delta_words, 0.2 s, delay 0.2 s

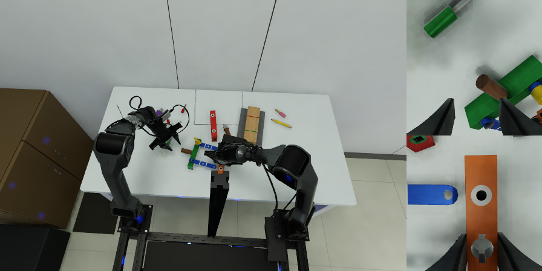R 81 969 427, 5 96 28, 96 3 -27, 26. L -138 942 487, 43 89 -15, 79 -29 54, 41. Camera 1016, -1 87 49, 100 1 0

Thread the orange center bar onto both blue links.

R right 0 close 26 L right 15 down 8 away 2 tipnear 10 ccw 18 tipright 2 open 1
